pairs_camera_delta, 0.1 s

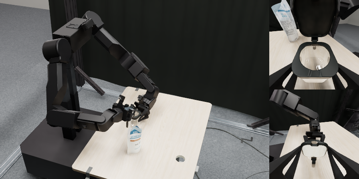R -34 112 1733, 57 -18 81, 81 32 -50, 74. L -3 168 1821, -58 65 -49, -80 -34 49, 73. Camera 1214, 0 -83 -56

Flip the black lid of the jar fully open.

R: position x=-6 y=+10 z=-4 rotation rx=+3.5 ry=+1.3 rz=-0.9 grip=-2 | L: position x=-2 y=+1 z=+2 rotation rx=+0.4 ry=+0.1 rz=+0.0 grip=-40
